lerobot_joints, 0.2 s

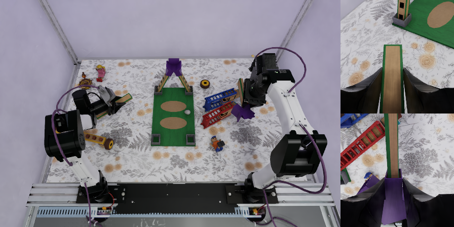R joints -1 89 84 -62 -3 6, 326 -293 180, 38 4 -92, -9 -99 -8, 25. L joints 13 103 41 39 64 32, 411 257 83, 61 -77 -18, -79 -58 -20, 31. Camera -169 11 944, 51 1 -86, 1 -100 -1
{"right_j1.pos": -0.6, "right_j2.pos": 89.0, "right_j3.pos": 83.6, "right_j4.pos": -62.1, "right_j5.pos": -3.0, "right_j6.pos": 6.4, "right_grip.pos": 28, "left_j1.pos": 13.3, "left_j2.pos": 103.4, "left_j3.pos": 41.1, "left_j4.pos": 39.0, "left_j5.pos": 63.9, "left_j6.pos": 31.9, "left_grip.pos": 34}

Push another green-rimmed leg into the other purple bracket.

{"right_j1.pos": 3.2, "right_j2.pos": 92.2, "right_j3.pos": 95.2, "right_j4.pos": -74.1, "right_j5.pos": -6.4, "right_j6.pos": 3.6, "right_grip.pos": 0, "left_j1.pos": 10.0, "left_j2.pos": 96.3, "left_j3.pos": 36.3, "left_j4.pos": 43.0, "left_j5.pos": 68.8, "left_j6.pos": 36.0, "left_grip.pos": 0}
